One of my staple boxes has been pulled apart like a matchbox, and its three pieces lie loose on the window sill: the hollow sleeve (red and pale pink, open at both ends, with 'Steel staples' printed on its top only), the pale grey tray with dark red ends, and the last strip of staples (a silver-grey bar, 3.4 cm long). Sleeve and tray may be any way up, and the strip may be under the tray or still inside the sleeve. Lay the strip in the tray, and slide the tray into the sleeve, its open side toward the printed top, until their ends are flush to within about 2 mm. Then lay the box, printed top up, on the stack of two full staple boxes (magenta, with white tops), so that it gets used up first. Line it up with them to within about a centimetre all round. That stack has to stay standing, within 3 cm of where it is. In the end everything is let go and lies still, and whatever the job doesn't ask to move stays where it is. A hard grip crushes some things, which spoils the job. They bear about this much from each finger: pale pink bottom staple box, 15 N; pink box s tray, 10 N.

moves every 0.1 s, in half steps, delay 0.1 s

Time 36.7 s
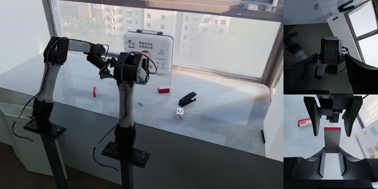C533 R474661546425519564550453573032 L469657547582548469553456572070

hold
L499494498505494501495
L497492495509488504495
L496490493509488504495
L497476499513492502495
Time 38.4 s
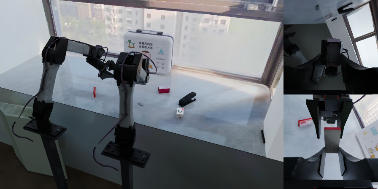C533 R474661546425519564550453573032 L469659546583548471550459576045

L497480502513498502495
L497482502510498501495
L498492501507498500495
L499500503503500501495
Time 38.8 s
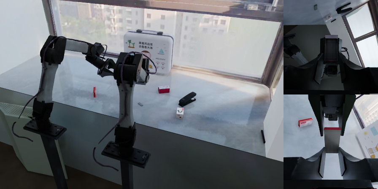C533 R473661546425519564550453573032 L469656546583549474550455574038

L499504503503500501495
L499504503501500502495
L499504503501500502495
L501504502
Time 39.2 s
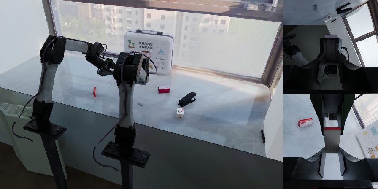C533 R473661546425519564550453573032 L468656546583550474550455574033

L501502502
L499504503
L499504503501500502508
R501500502500500500522
R501500502500500500522
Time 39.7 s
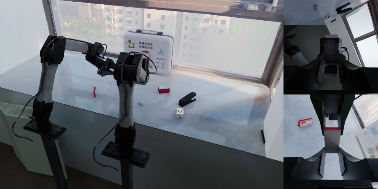C533 R473661546425519564550453573040 L468656546583550474550455574032

R500500500500500500514
hold
hold
hold
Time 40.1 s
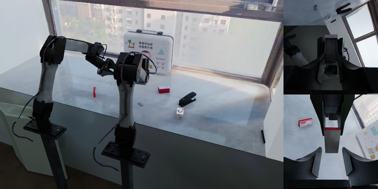C533 R473661546425519564550453573054 L468656546583550474550455574032

R524496481497502499500
R547494462
R558494448493502500500
R552516447478506499500
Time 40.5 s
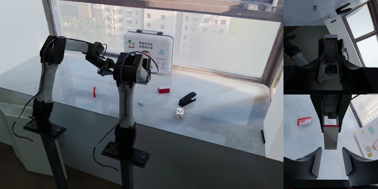C533 R478659544427518566551451571054 L469656546583550475550454573032

R536540448463510501500
R524558450452512501500
R530562456447518502500
R535560462448522499500
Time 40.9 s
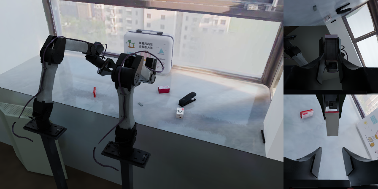C533 R484662537430527566555460574054 L469656546583550475550454573032

R540550466449524496500
R541544468450524495500
R540542466450524495500
R541546463450526495500
